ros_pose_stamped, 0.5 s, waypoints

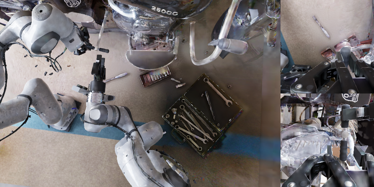R 294 59 412, 96 29 3, -6 11 99, 47. L 324 136 418, 9 -21 -97, 99 14 6, 19. Camera 76 -234 1447, 13 5 -99, 38 -93 0
right_pose: {position: {x: 0.2942, y: 0.0587, z: 0.4122}, orientation: {x: 0.379, y: 0.586, z: 0.549, w: 0.461}}
right_gripper: {position: 0.0474}
left_pose: {position: {x: 0.3236, y: 0.1358, z: 0.4181}, orientation: {x: 0.655, y: 0.747, z: -0.052, w: 0.104}}
left_gripper: {position: 0.0188}

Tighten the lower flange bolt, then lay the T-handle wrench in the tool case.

right_pose: {position: {x: 0.3015, y: 0.0580, z: 0.4166}, orientation: {x: 0.378, y: 0.586, z: 0.547, w: 0.464}}
left_pose: {position: {x: 0.3240, y: 0.1356, z: 0.4180}, orientation: {x: 0.654, y: 0.747, z: -0.052, w: 0.104}}
left_gripper: {position: 0.0000}
